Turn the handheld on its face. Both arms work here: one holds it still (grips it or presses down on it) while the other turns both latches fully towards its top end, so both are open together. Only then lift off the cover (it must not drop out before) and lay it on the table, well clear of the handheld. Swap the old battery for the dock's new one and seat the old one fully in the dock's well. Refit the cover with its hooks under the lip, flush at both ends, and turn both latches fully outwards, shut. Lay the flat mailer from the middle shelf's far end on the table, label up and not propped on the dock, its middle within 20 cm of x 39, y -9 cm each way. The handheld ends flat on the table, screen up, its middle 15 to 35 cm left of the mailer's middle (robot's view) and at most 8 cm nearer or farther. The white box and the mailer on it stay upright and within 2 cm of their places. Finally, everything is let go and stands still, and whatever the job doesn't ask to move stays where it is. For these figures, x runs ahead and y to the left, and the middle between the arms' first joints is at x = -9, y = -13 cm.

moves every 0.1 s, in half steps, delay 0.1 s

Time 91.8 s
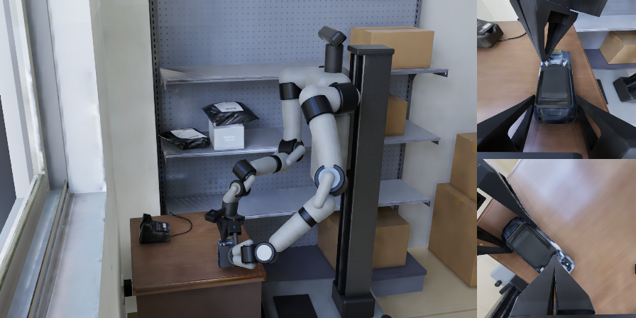C521 R487727652482596477418499558000e549665717 L495733638485553584599501517067e568651606

L504504502
L504504502
L506504501
L506504501
L504504502
L504504502
R501506502 L504504502
R501512502 L506504501
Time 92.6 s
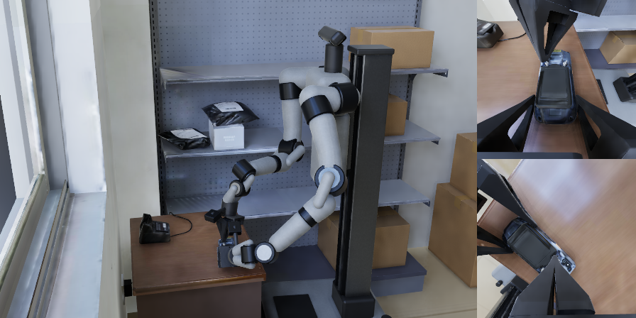C521 R487728651483596476418500558000e549666717 L495733638485553584599501517067e568651606

R505518506 L506504501
R507520509 L504504502
R513522513 L504504502
R518524516 L504504502
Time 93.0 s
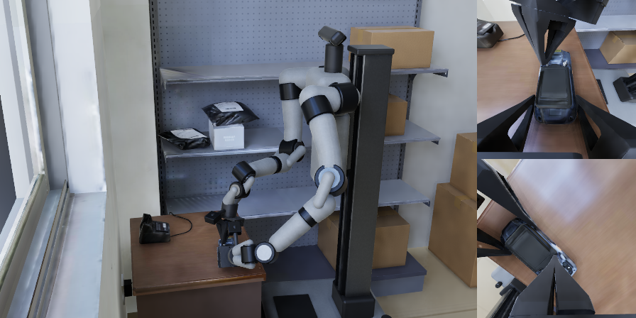C521 R487729651483595474418501558000e550666718 L495733638485553584599501517067e568651606

R517522515500486500500 L504504502
R518522516500470500500 L506504501
R515522519500460500500 L506504501
R515522519502460499500 L504504502
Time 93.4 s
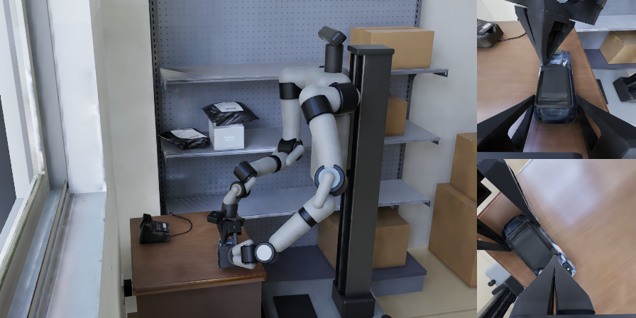C521 R487729651485594469410500544000e547665724 L495733638485553584599501517067e568651606

R513522520503462500500 L504504502
R513522520504462499500 L504504502
R513522520504462499500 L506504501
R512522521504462499500 L506504501
